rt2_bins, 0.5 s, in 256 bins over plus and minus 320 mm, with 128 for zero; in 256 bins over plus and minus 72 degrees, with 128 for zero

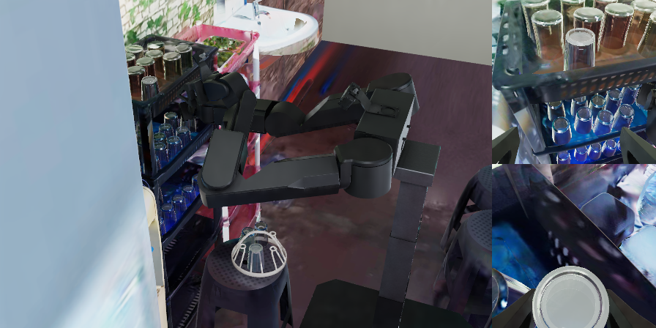R 744 -277 71, 62 -53 -58, -66 -75 -1, 49. L 550 67 365, 89 -27 -38, -29 -96 1, 71. Camera -167 1402 1137, 31 -76 -56, -93 -38 0

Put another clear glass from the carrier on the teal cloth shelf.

0 128 128 128 128 127 128 92 128 128 128 128 128 128 71
